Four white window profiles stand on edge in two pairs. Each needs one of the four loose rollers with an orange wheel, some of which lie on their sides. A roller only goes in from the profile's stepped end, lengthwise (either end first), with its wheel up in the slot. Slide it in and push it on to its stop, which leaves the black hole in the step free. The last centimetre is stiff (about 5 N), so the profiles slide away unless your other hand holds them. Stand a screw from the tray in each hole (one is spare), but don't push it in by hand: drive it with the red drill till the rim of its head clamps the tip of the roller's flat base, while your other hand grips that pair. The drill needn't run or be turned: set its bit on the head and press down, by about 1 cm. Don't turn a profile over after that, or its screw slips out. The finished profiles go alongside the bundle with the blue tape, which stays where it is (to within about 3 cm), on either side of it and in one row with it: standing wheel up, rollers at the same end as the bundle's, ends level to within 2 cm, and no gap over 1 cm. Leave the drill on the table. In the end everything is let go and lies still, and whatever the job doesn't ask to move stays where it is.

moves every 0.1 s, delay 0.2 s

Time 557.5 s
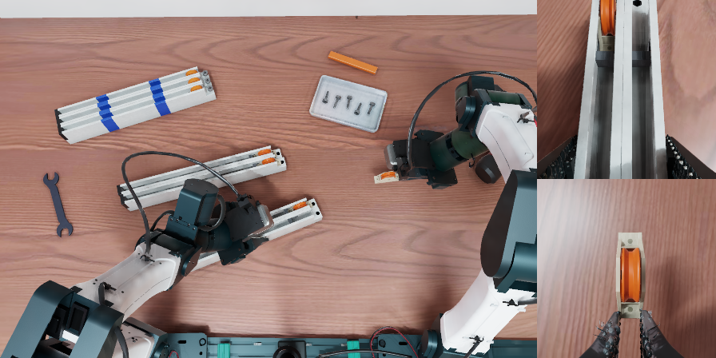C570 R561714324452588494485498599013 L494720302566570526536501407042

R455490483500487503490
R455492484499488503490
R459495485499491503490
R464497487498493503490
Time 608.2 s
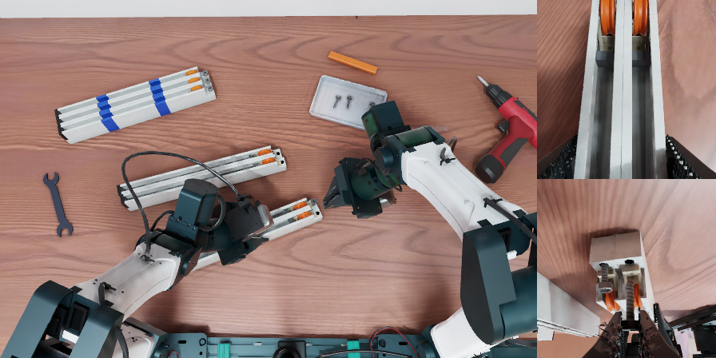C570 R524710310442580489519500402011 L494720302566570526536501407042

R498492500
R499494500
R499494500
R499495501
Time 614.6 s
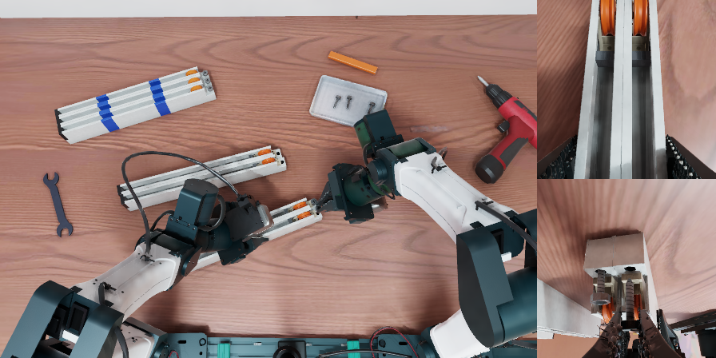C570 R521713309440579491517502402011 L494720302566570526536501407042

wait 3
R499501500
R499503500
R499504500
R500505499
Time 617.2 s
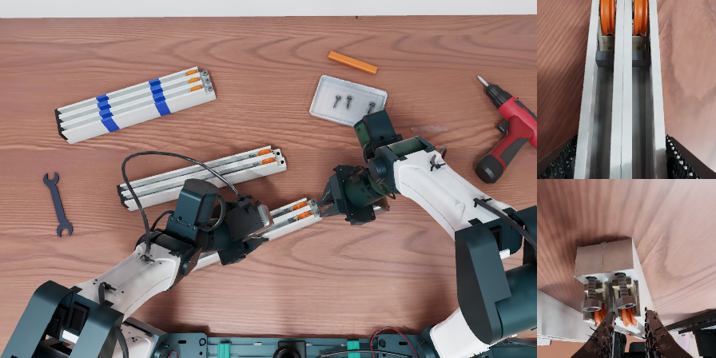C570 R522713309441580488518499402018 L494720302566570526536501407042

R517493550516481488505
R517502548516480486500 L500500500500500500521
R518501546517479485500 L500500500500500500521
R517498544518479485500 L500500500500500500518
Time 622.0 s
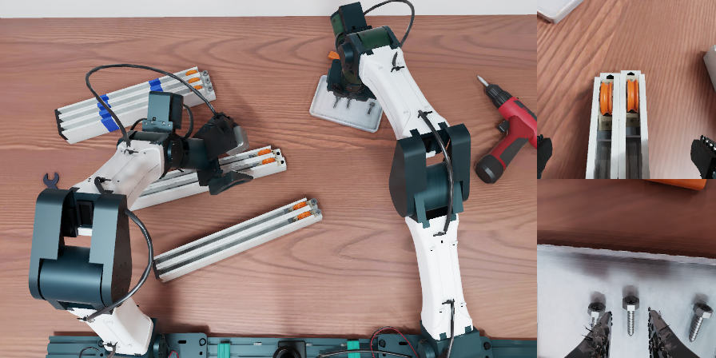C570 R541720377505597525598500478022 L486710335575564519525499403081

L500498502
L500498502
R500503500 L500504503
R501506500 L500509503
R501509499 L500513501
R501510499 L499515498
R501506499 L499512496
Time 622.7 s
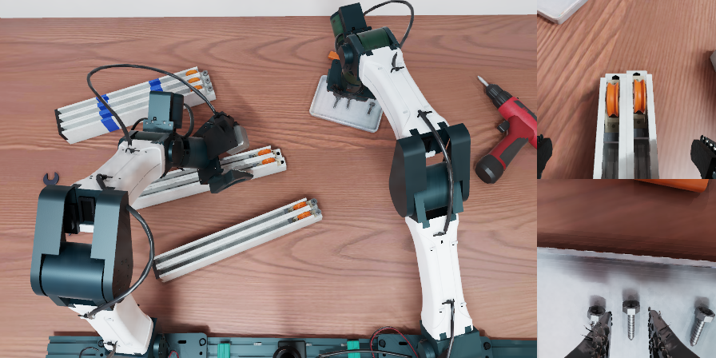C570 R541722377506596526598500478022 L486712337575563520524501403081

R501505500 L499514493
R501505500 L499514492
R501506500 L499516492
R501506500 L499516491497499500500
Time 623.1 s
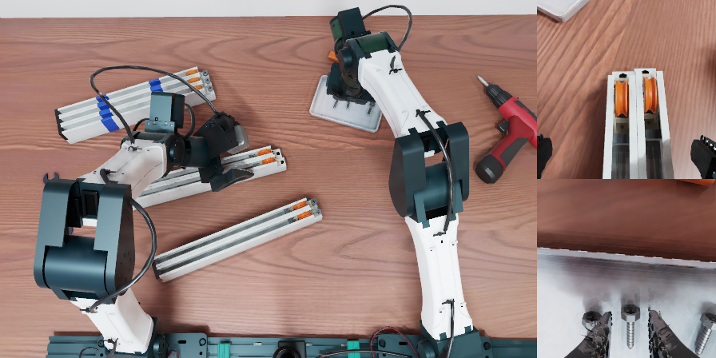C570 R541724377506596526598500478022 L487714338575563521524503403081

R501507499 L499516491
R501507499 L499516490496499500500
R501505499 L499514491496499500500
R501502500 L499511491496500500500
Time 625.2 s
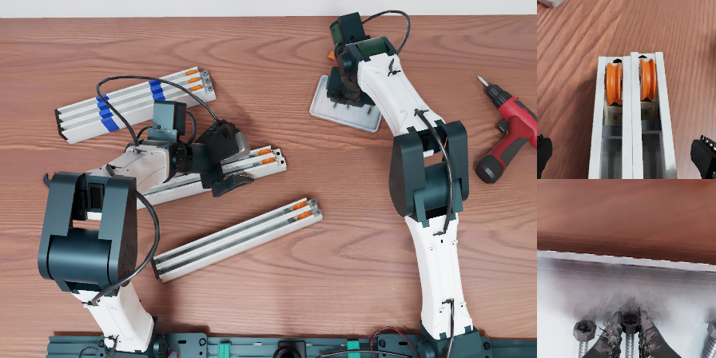C570 R541727376506597525598500478011 L486719337575563521524503403081

R498485503502500501490 L499505493497499501500
R497470505504499501490 L499506491496499501500
R497455507506499502490 L499508489495499501500
R495454510508499503490 L499506492496499501500
R497453500508492502490 L499502497498499501500
R500451489506485501490 L500498502500499500500
R502455476505478501490 L500498502
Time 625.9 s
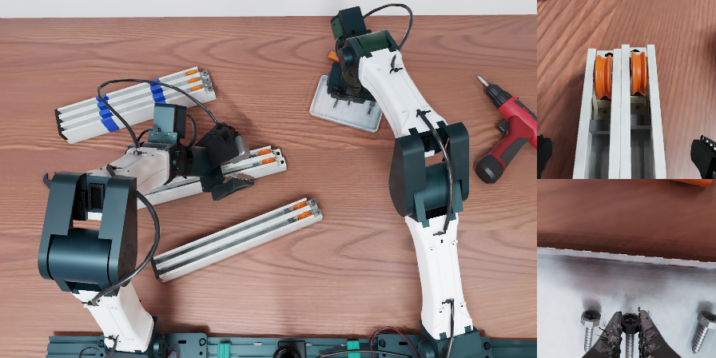C570 R541723376506597525598500479011 L486720336575563519524501403081

R502462471506475502490 L500498501
R501472467504473502490 L500498501
R499479466503472502490 L500498501
R498481468503471502490 L500498501
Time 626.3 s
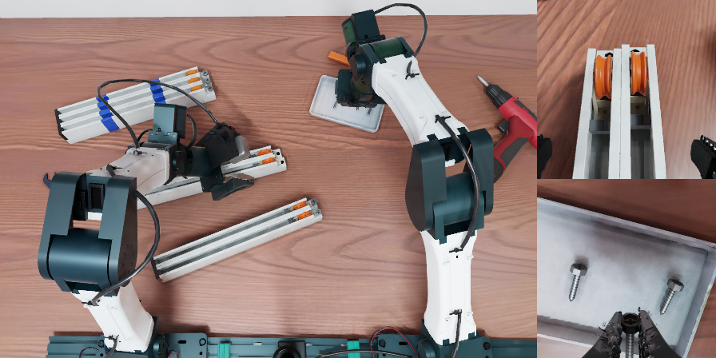C570 R545717369503596528600498497011 L486720336575563519524501403081

R497481469504470502490 L500498501
R497480471505470502490 L500498501
R497480472505470502490
R497481471504470503490
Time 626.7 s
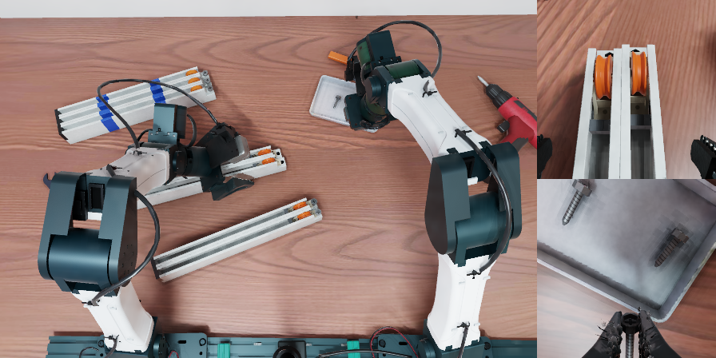C570 R547717357496597526597498524011 L486720336575563519525500403081

R497482471504470503490
R496483471505470503490
R496483471505470503490
R496485470505470503490
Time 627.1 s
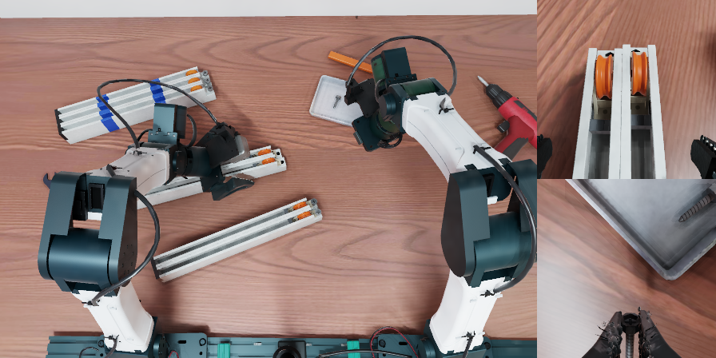C570 R549717347490597522587498549011 L486720336575563519525500403081

R497488469505471503490
R497496468504472504490
R496501471504474504490
R495502476503478504490
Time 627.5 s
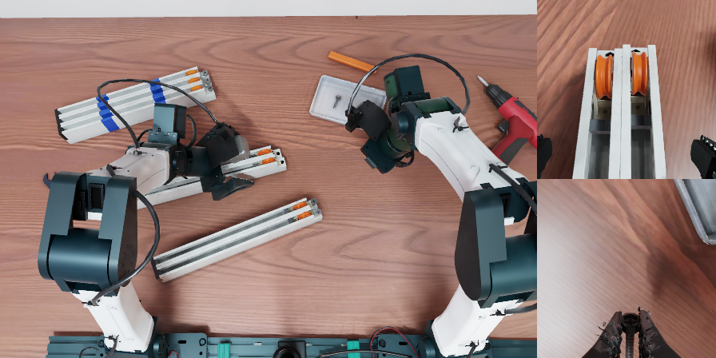C570 R551718337484597518571498571011 L486720336575563519525500403081

R493503485503483504490
R493502494504488504490
R493502497503491505490
R493503496502493504490
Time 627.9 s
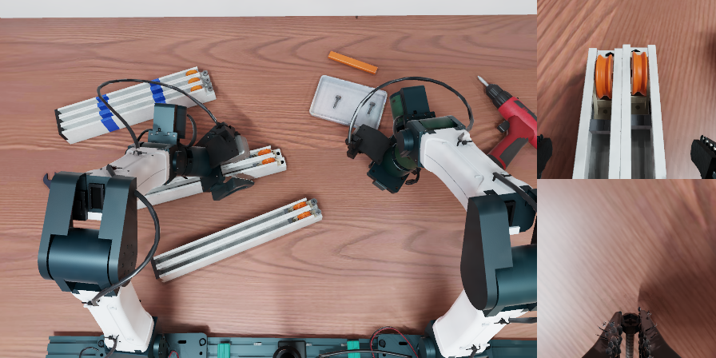C570 R552723329481597513555499583011 L486720336575563519525500403081

R493504496501494504490
R493504495500496504490
R493506495499497504490
R493507496499498504490
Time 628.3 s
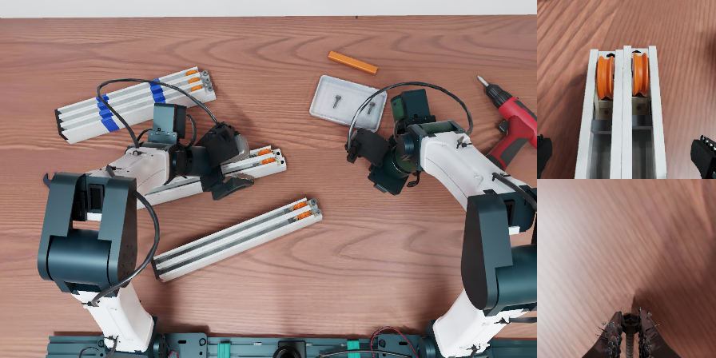C570 R552724330480597515550497586011 L486720336575563520525500403081

R493508496499498504490
R493506496499499504490
R493503496499499504490
R493500496500499505490
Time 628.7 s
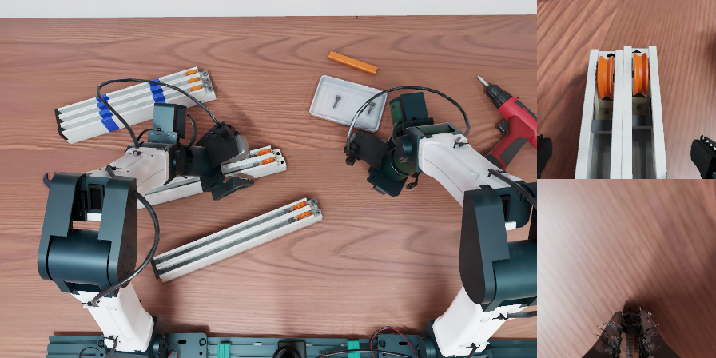C570 R552727330480597514549498587011 L486720336575563520525500403081

R493499496500499505490
R493499496500499504490
R493499496500499504490
R493499496500499504490
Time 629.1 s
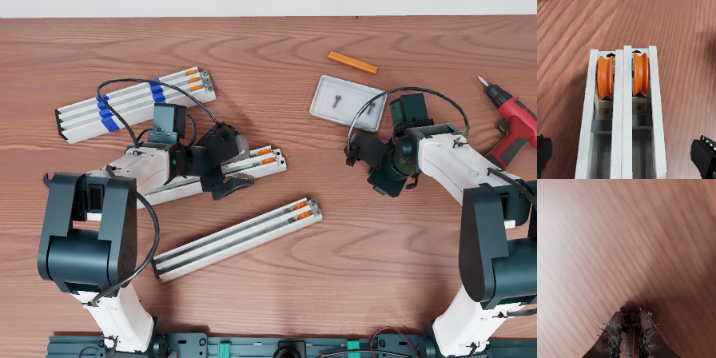C570 R552728330479597514549498587011 L486720336575563520525500403081

R493499496500499504490
R493499495500499504490
R493499495500499504490
R494500495499499503490
R494499495499499503490
R493499495499499503490
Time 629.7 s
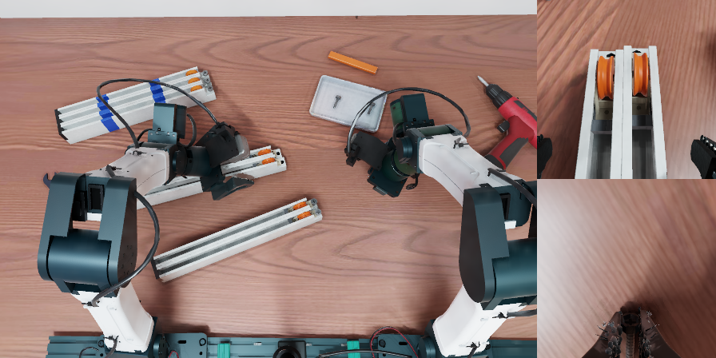C570 R552728330479597514549498587011 L486720336575563520525500403081

R493499495499499503490
R494499495499499503520 L500500500500501500460
R494499495499499503520 L500500501500501500460
R493500495499499503515 L500500501500500500460
R494500495499499503500 L500500501500500500460
R494500495499499503500 L500500501500500500460
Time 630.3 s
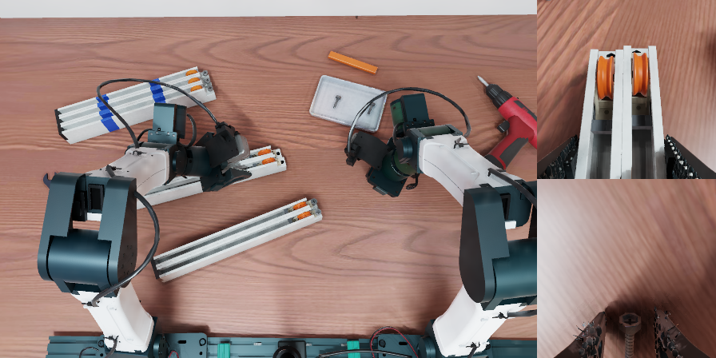C570 R552728330479597515549498587029 L486720336575563520525500403042

R494500495499499503500 L500500501500500500460
R496496497496500497500
R499493499494501492500
R501490503492502486500
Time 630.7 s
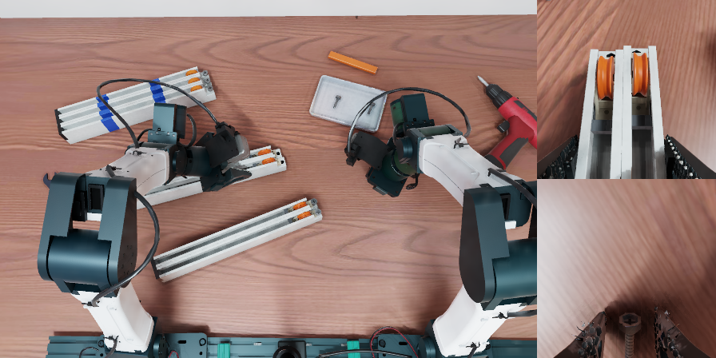C570 R552728330479597514549498587029 L486720336575563520525500403042

R500488509493502483500
R500488512494502481500
R501489512495503481500
R502491511495503480500
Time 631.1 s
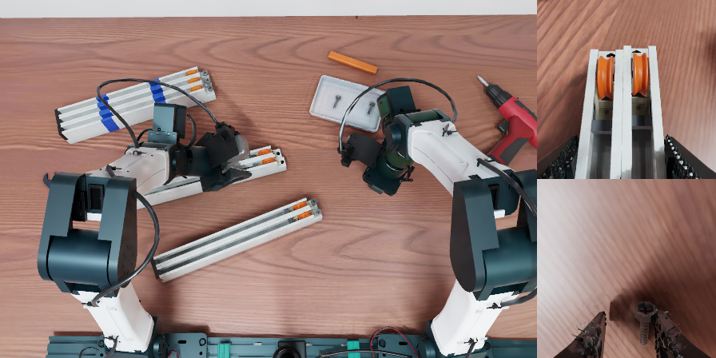C570 R552726327491600501548504587029 L486720336575563520525500403042

R502492511495504480500
R502495511496504481500
R502497511497503482500
R502498510498503485500
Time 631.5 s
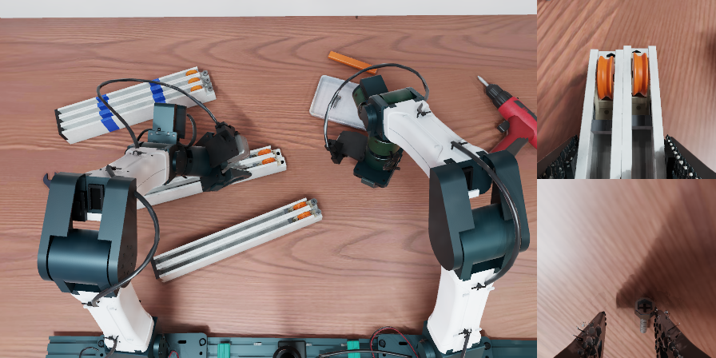C570 R552725327509599488549506587029 L486720336575563520525500403042

R501498510499502488500
R500498509501502491500
R499499508503501494500
R498499507503501496500
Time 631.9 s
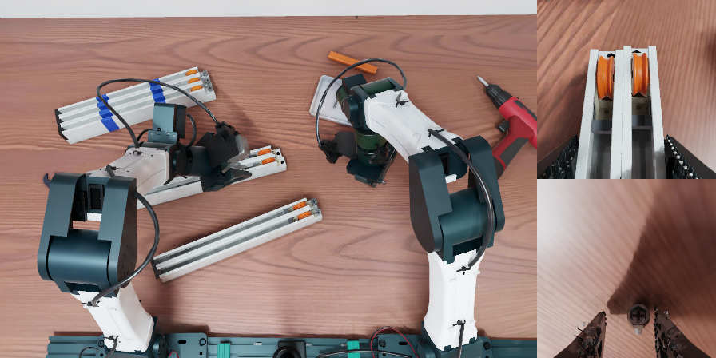C570 R553727328521596481551505586029 L486720336575563520525500403042

R499500507503501497500
R499500506503501497500
R499499505502500497500
R499499505502500497500
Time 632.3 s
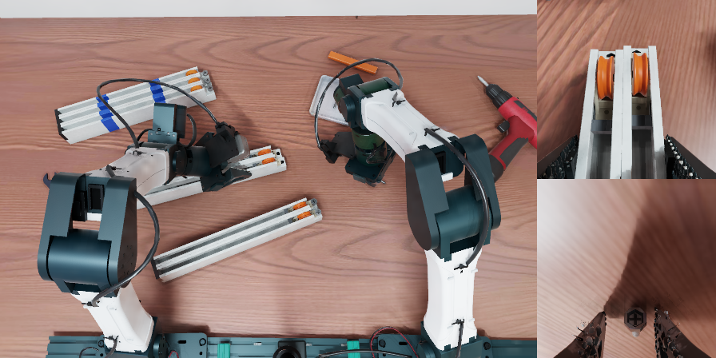C570 R553727328523595481552504585029 L486719336575563520525500403042

R499499505502500498500
R499499505502500498500
R499499505502500498500
R499499505502500498500
R499499505502500498500
R499499505502500498500
R498499504
R498499503
R498499502
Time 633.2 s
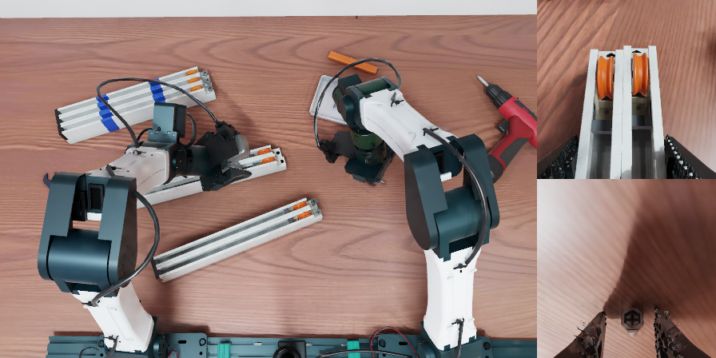C570 R553727329525595482552503586029 L486719336575563520525501403042

R498499502
R499499502
R499499501
hold
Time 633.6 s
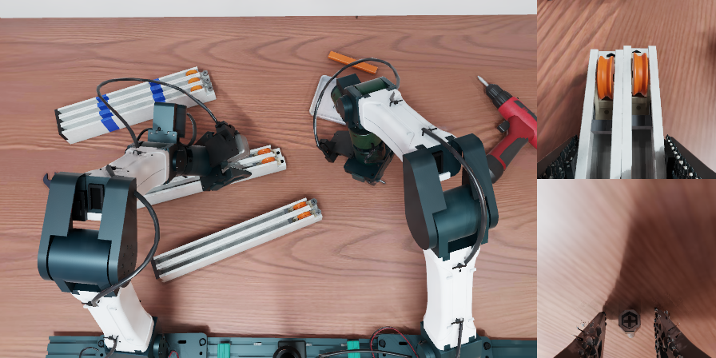C570 R553727329526595483552502585029 L486719336575563520525501403042

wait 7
R499499501500500500471
R499499501500500500471
R499499500500500500490
R500500499500500500490
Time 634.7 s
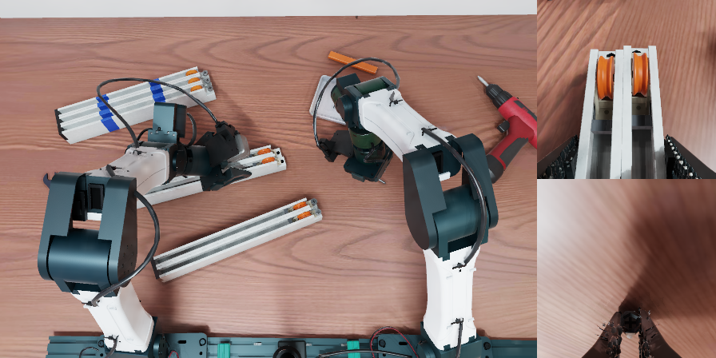C570 R553727329526595483552501585011 L486719336575563520525501403042

R500500499500500500490
R499482503502500501490
R498464506504500503490
R490457509506496510490
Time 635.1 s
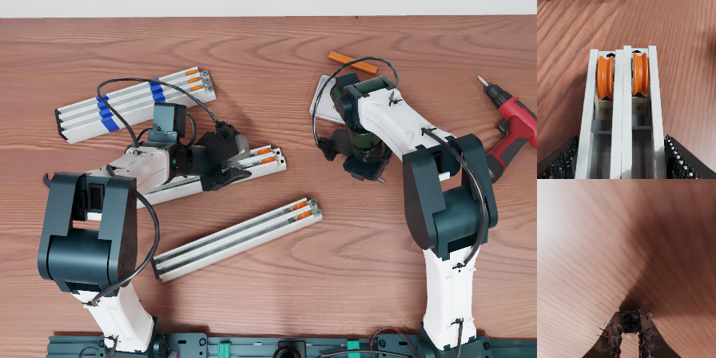C570 R552727330525595484552501586011 L486719336575563520525501403042

R482454509508492517490
R475458508507489522490
R471463507507487525490
R470472504505486526490
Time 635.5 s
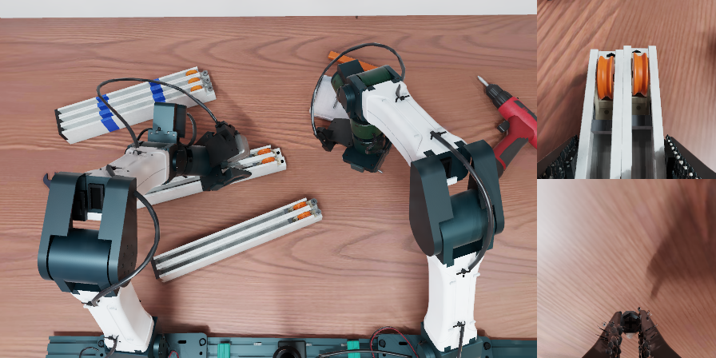C570 R549719333519598489549500587011 L486720336575563520525501403042

R471477501504485526490
R474481497502485526490
R476483495501485526490
R476482494501485526490
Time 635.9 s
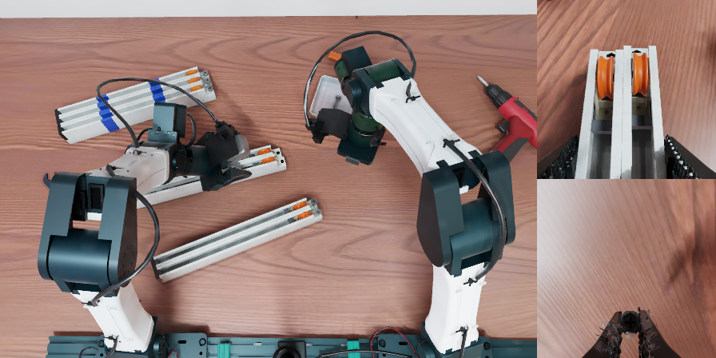C570 R540713336497600495537506593011 L486720336575563520525501403042

R475481495502486527490
R474481498503486527490
R473481500504486528490
R473481502504485528490
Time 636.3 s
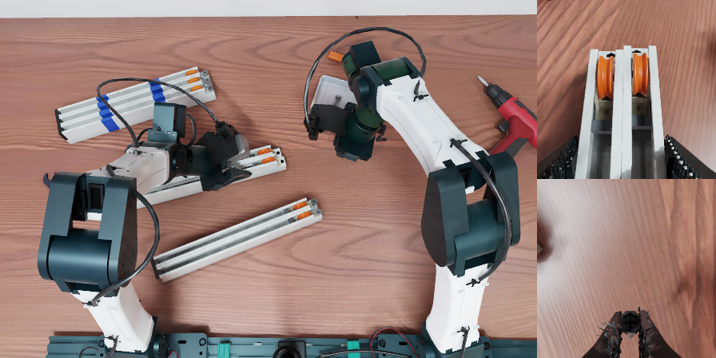C570 R532712337475597495523511597011 L486720336575563520525501403042

R473483503504485528490
R473484504504485528490
R472485504503486528490
R472484503503486528490
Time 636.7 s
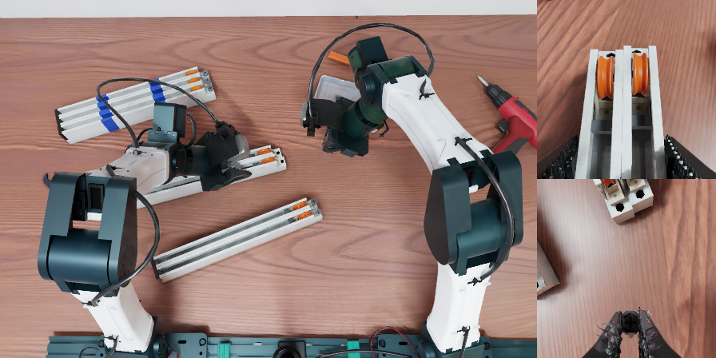C570 R525709338455589494510511599011 L486720336575563520525501403042

R472482504504486529490
R472481504504486529490
R471480504504487529490
R469483502502487529490
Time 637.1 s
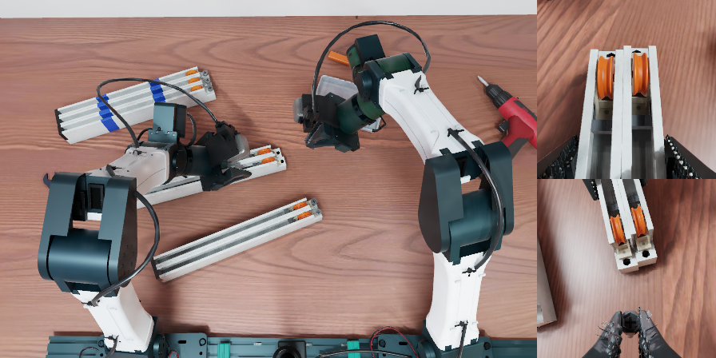C570 R516706340434575488492509599011 L486720336575563520525501403042

R469485500501488528490
R477488498501491522490
R481493496500493517490
R484496496500494514490
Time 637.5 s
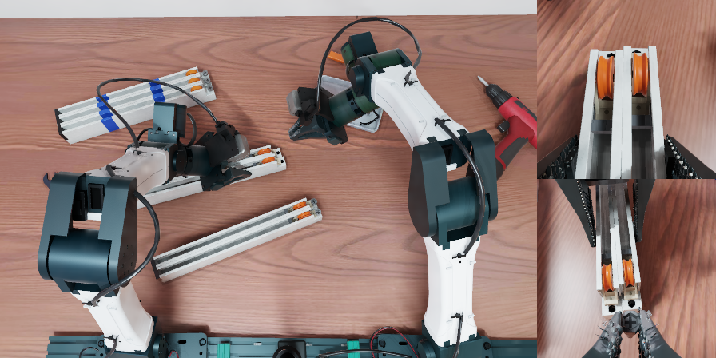C570 R508705343420558483481502598011 L486720336575563520525501403042

R486499497500495512490
R488501498500496511490
R491499499500497509490
R494499499500498507490
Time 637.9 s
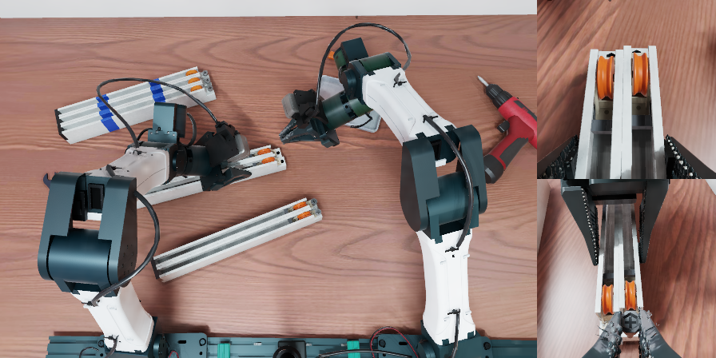C570 R503706342416550478476501597011 L486720336575563520525501403042

R496500499500498506490
R496502498500499505490
R497503498500499505490
R497501496498499504490
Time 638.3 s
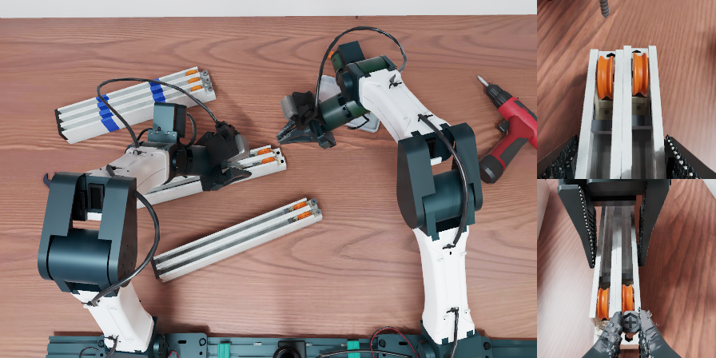C570 R502708343415547478474499597011 L486720336575563520525501403042

R499501494497499504490
R499501494497499504490
R499501494497499504490
R499501494497499504490
R499501494497499503490
R499501494497499503490
R499501494497499503490
R499501494497499503490
R499501494497499503490
R499500494497499503490
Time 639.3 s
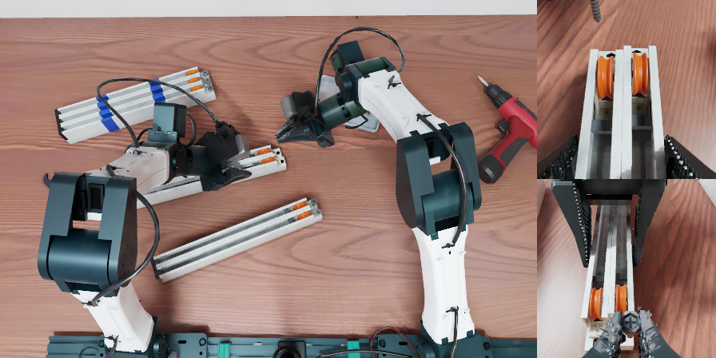C570 R502708344414547478474497597011 L486720336575563520525500403042

R499500495498499502490
R500501496
R500502497
R500502497
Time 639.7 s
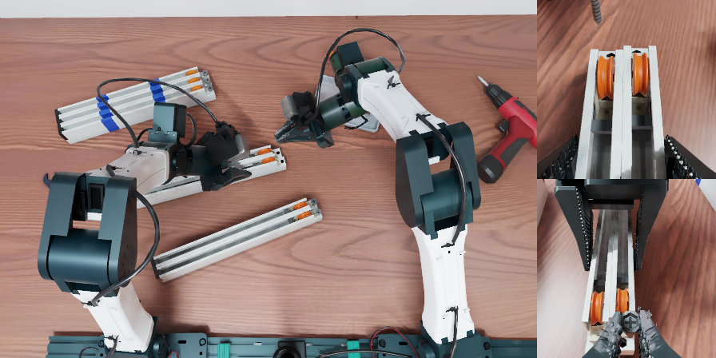C570 R501708343413545478474497596011 L486720336575563520525500403042

R500501497
R500500497
R500500497
R501500498
R501500498
R500500498
hold
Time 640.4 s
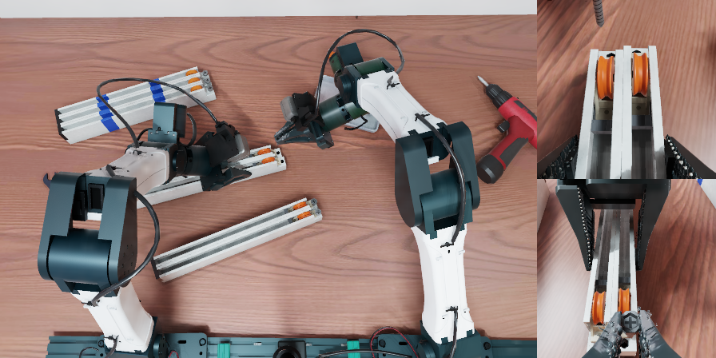C570 R501708343413544477473497596011 L486720336575563520525500403042

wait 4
R500503498499500503490
R499506497499500505490
R499508497500500504490
R500509500
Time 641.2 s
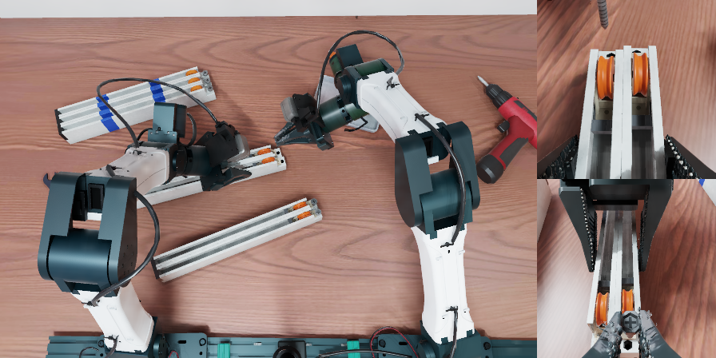C570 R501708342413543476473499596011 L486720336575563520525500403042

R500508501
R500509502
R500508502
R501508502
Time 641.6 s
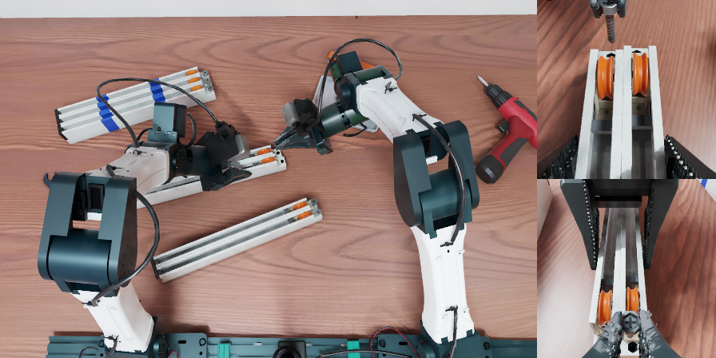C570 R501711341412541476473498596011 L486720336575563520525500403042

R501509502
R501507502
R501506501
R500503502
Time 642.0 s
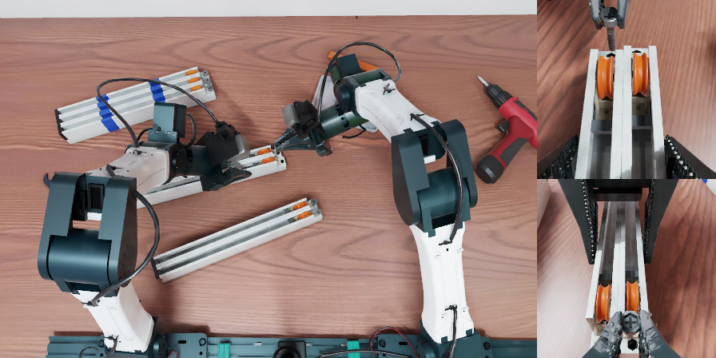C570 R501713341412540476473498596011 L486720336575563520525500403042

R500502502
R501501502
R500501502
R500501502
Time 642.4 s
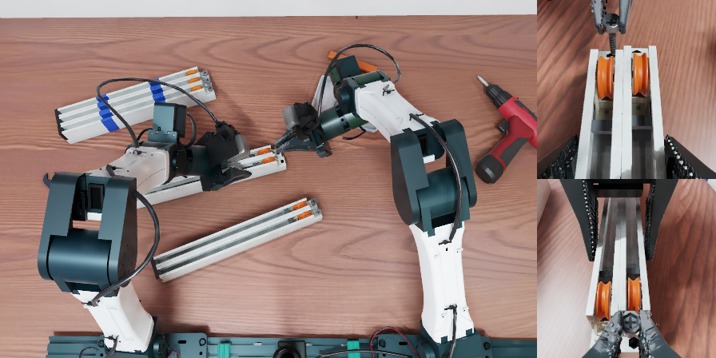C570 R501714341412540476473498596011 L486720336575563520525500403042

R501501502
R501501502
R500501502
R500501502
R500501502
R501501502
R501501502
R500500501
R499499500500500500490
R500500501
R501501503501500501490
R501501503
R501500503
R501499503
R501500503
R501499504
